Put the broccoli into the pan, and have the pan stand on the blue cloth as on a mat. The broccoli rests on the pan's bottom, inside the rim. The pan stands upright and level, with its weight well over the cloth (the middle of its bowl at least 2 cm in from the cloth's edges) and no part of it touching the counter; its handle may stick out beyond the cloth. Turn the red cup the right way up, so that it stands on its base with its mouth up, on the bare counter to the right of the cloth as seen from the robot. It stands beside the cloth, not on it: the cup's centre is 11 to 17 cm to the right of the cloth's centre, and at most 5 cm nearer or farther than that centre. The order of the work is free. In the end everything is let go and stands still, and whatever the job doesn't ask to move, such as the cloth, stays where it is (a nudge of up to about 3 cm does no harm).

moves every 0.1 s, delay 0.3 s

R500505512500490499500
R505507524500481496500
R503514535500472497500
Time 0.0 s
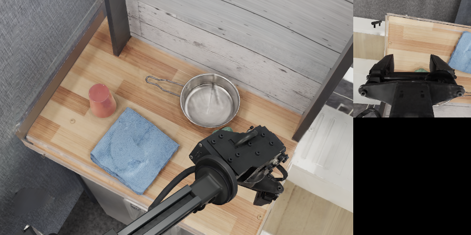C568 R518667290495600500405495532056

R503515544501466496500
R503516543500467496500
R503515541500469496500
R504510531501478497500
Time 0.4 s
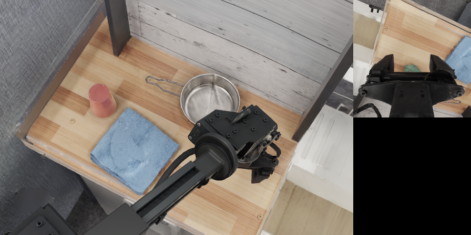C568 R517673302496600498401496490056

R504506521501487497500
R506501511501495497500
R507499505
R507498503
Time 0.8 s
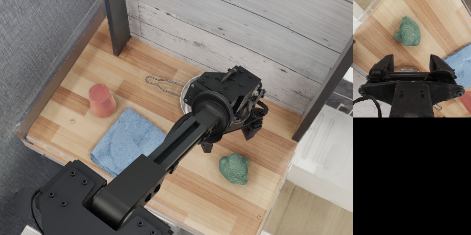C568 R516677312498600497407497463056

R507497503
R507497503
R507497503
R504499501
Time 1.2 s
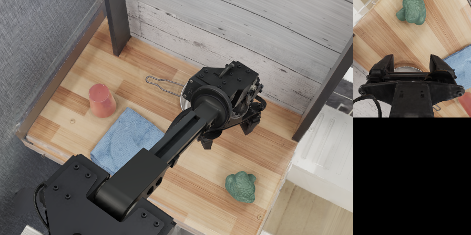C568 R516678312498600497408497461056

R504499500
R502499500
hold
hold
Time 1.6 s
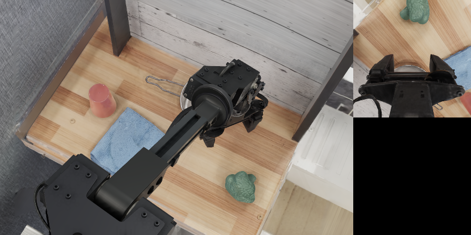C568 R517677313500600498408499461056

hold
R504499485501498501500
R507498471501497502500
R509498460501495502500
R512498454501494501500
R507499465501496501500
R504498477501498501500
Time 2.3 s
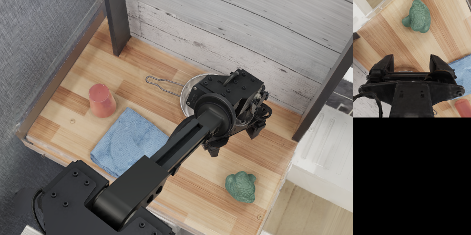C568 R521677304501600499413500450056

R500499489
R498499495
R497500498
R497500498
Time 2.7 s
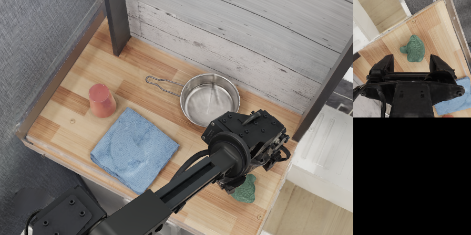C568 R523677296501600499416500446056

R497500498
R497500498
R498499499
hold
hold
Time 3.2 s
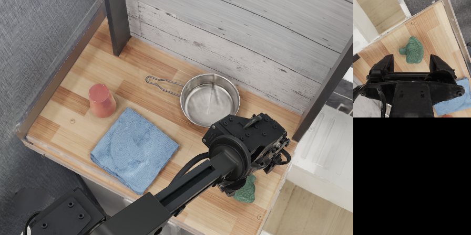C568 R523677296500600499415500447056

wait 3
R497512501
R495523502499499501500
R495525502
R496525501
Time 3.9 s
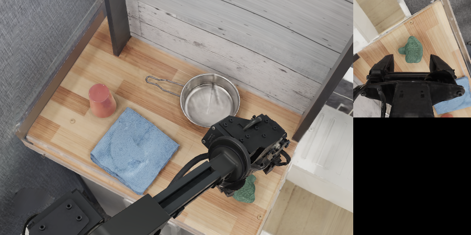C568 R523677296501600501415501447056

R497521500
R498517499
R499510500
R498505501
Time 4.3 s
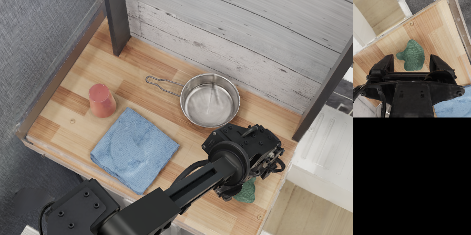C568 R523686296500600500415501447056

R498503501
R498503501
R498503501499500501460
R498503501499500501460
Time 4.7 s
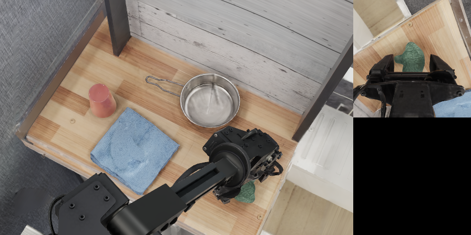C568 R522687295500600500415500448056

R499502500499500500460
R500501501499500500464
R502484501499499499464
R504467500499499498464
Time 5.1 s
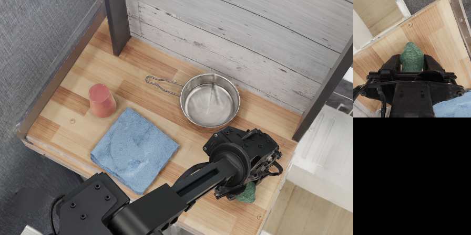C568 R522687295500600500415500448036

R504467501
R507470503502499496490
R504483501501499497490
R504491501501500497490
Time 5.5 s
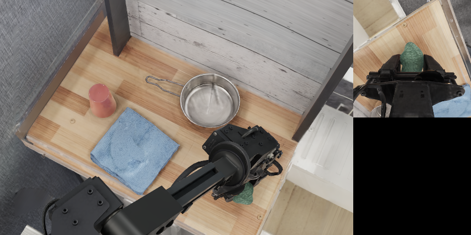C568 R522681295498600498415497447036

R504494501
R503494500
R504494501
R504494501
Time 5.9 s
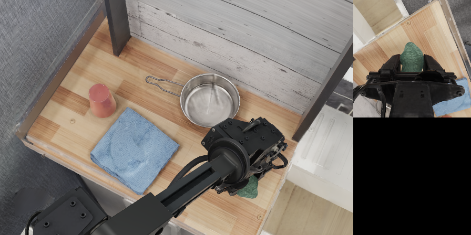C568 R522678295498600499415498447036

R502496501
R501498500
hold
hold
hold
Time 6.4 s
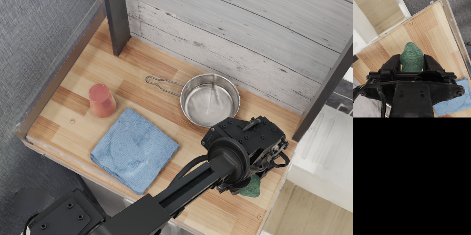C568 R523677295500600499415500447036

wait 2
R496502510
R492505521499500501490
R486505538499499502490
R480507549499499503490
R478507555500498502490
R477507554500497502490
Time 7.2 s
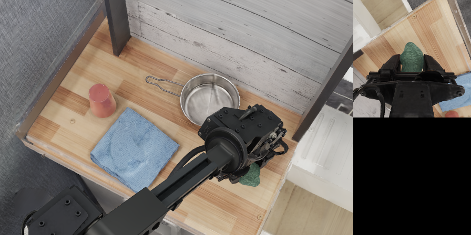C568 R521676303501600500413501450036

R480510548499497502490
R482513543
R487524524
R491533508
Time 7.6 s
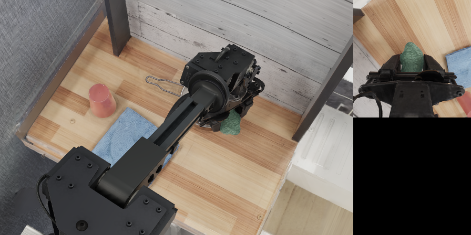C568 R515677323501600500414501448036

R495528501
R496521499
R496514498
R495510498
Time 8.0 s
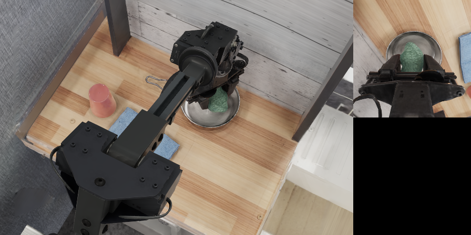C568 R513684330501600499415501447036

R495507498
R495507499
R496507499
R496507499
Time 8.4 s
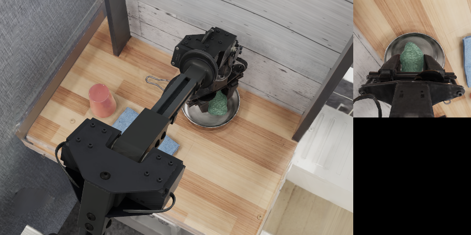C568 R513686330501600499415500447036

R496505499
R497503499
R498502500
hold
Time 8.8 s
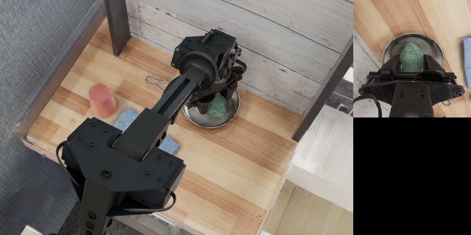C568 R512687330500600499415499448036

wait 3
R499501500500500500514
R499500500500500500511
R499500500500500500509
hold
R500481501502499500500
R498463502503498501500
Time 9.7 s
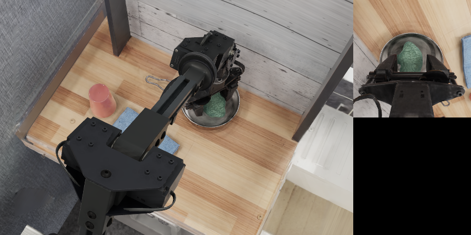C568 R512687330500600499415499448045

R476464500513493509509
R456471497523489516509
R448483492525488520505
R445491492526486521500
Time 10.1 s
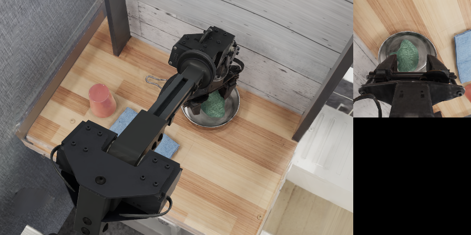C568 R507680330491599505417496444050

R449501491523488519500
R454508491520490518500
R466508493514492514500
R478505494509494509500
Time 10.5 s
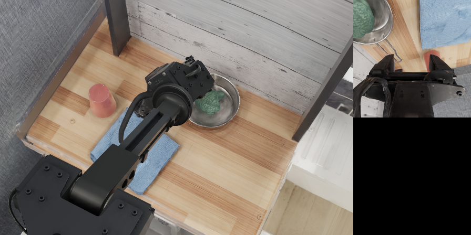C568 R481678327454580537433496426054

R490502497504497505500
R496501498
R499498500
R499498500
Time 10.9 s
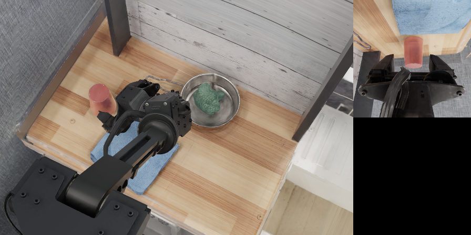C568 R474680325444570544437498422054

R499498500
hold
hold
hold
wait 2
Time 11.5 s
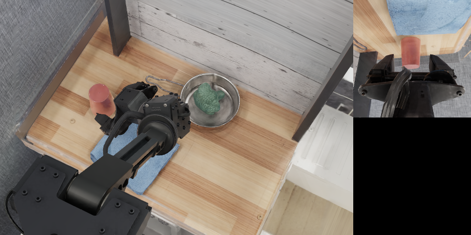C568 R473680325443570543437498422054

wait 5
R497505508501500498500
R493512514502500498500
R489516514
R490516512
R492512510
R494510508
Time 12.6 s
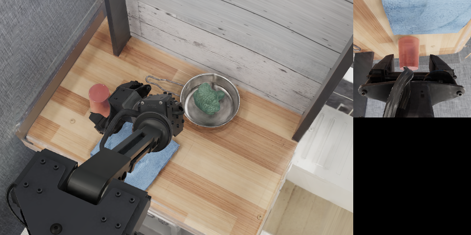C568 R470683328442569543438497421054

R498506506
R501503504
R502500503
R502501503
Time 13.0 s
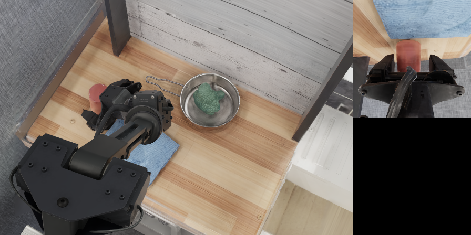C568 R467687330442570542439497421054

R502501503
R502500503
R502500502501501499460
R502500502501501499460
R500500501500500500460
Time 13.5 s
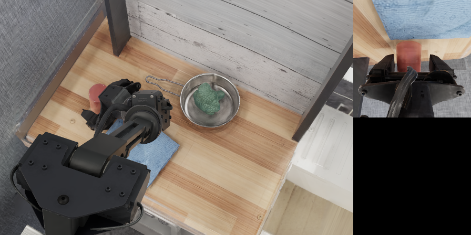C568 R467687330443570543438498421047

R500500500500500500462
R505485497500500500462
R509468494500499500462
R509467495
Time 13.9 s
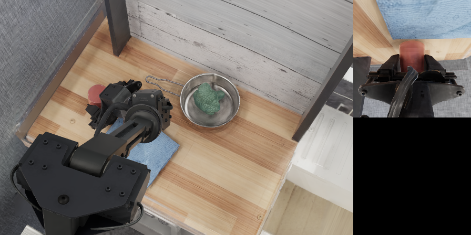C568 R467687330443570543438498422038

R506472497
R506485498
R504492499
R503496499
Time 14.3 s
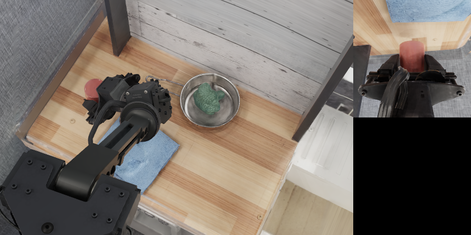C568 R467678329442570542439498420038

R503496498
R503496498
R503497498
R502498499
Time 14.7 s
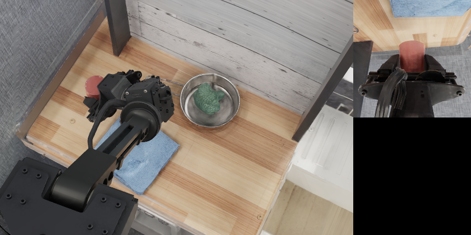C568 R468677329443570542439499421038

R501499499
hold
hold
hold
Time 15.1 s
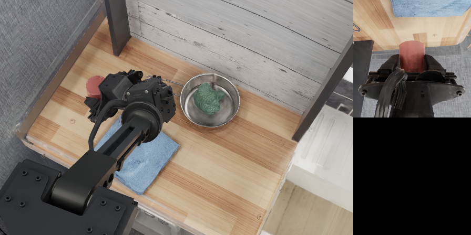C568 R468676329443570543440499420038

R506501494494500491490
R513502488489500483490
R521499482484499476490
R528498477480499472490
R530497477480499470490
R529498477479498470490
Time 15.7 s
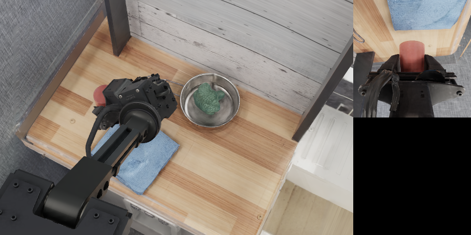C568 R476678322459587527438496421038

R527500476478498471490
R528503476477498471490
R526508474475498471490
R525512473475498472490
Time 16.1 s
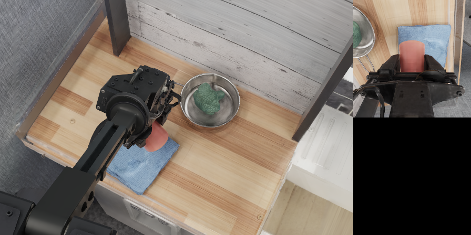C568 R493677310509599493437500422038

R522518474475498473490
R520521476476498474490
R512524482481498483490
R506524488486498490490
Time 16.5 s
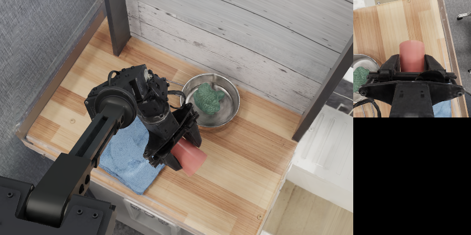C568 R506679301550579464437504422038

R501522493492498495490
R498521497496498500490
R497514498498498501490
R497508498
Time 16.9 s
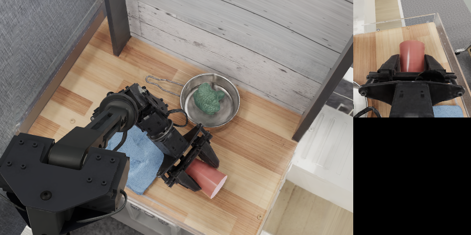C568 R510685297560565454438502422038

R497505499
R497505498498498501490
R497504498498498501514
R497504498498498502514
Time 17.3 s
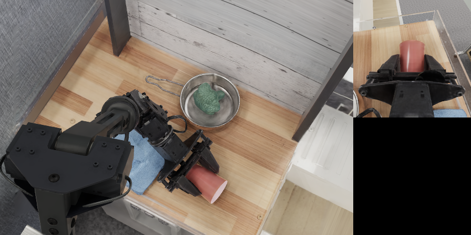C568 R510687296561564453438501422038

R497503499499498501512
R498502499
R500500498506501509500
R501498498513503517500
R502495497520505523500
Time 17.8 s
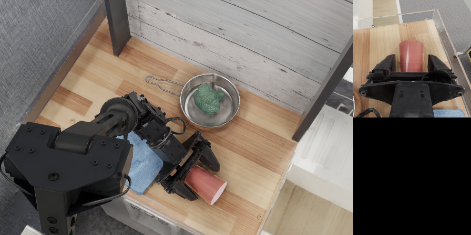C568 R509689296560566455440499420050

R505493498524505526500
R505493497525505527500
R505494497525505527500
R507494498524505528500
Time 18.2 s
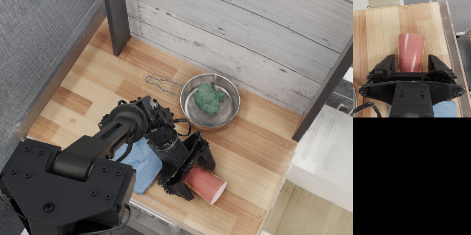C568 R507689297531592475442498419050

R509493499524505528500
R508496499524506528500
R507499497523506529500
R507500497521505528500
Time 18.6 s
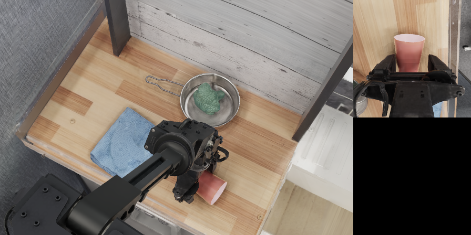C568 R506689297492600503442498418050

R508501498520505526500
R508500499515504519500
R508500499510504512500
R506498502506503505500
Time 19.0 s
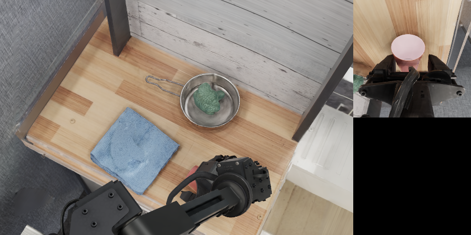C568 R506689297452581534440498420050

R505498502502503501500
R504498502
R504498502
R505498501
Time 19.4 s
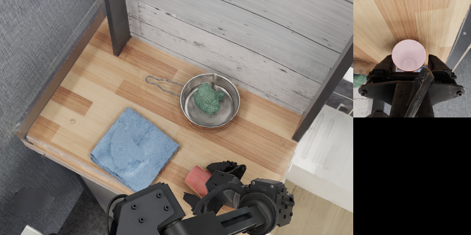C568 R507689297447575539439498421050

R504498501
R504498502
R502499501
hold
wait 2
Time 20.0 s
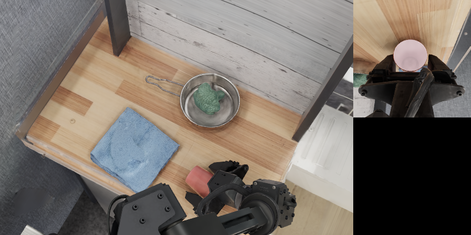C568 R508689297447575540438499421050

hold
R500501498499499500500
R500502495498497500500
R500501496
R501501498
R501500498
R501500498
R500500498500499499460
